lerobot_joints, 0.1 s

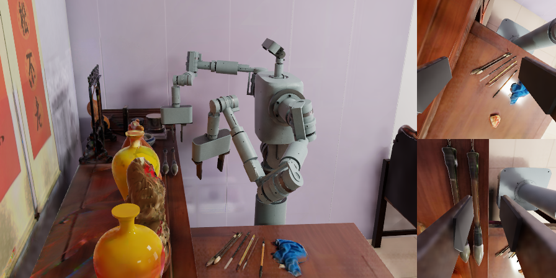R joints 4 77 6 -91 -85 -96 -12, 472 -131 341, -1 0 -100, -100 -2 1, 33. L joints 13 31 121 118 62 117 -4, 362 380 389, 2 -32 -95, -90 -41 12, 88. Camera 521 1836 1059, -10 -93 -34, -99 11 0
{"right_j1.pos": 4.2, "right_j2.pos": 77.3, "right_j3.pos": 5.5, "right_j4.pos": -91.5, "right_j5.pos": -85.3, "right_j6.pos": -96.3, "right_j7.pos": -11.8, "right_grip.pos": 38, "left_j1.pos": 13.2, "left_j2.pos": 30.6, "left_j3.pos": 121.1, "left_j4.pos": 118.2, "left_j5.pos": 62.3, "left_j6.pos": 117.0, "left_j7.pos": -3.9, "left_grip.pos": 99}

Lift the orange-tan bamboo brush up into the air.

{"right_j1.pos": 4.2, "right_j2.pos": 77.3, "right_j3.pos": 5.5, "right_j4.pos": -91.5, "right_j5.pos": -85.3, "right_j6.pos": -96.3, "right_j7.pos": -11.8, "right_grip.pos": 38, "left_j1.pos": 13.5, "left_j2.pos": 30.4, "left_j3.pos": 121.2, "left_j4.pos": 118.3, "left_j5.pos": 62.5, "left_j6.pos": 116.7, "left_j7.pos": -3.6, "left_grip.pos": 99}
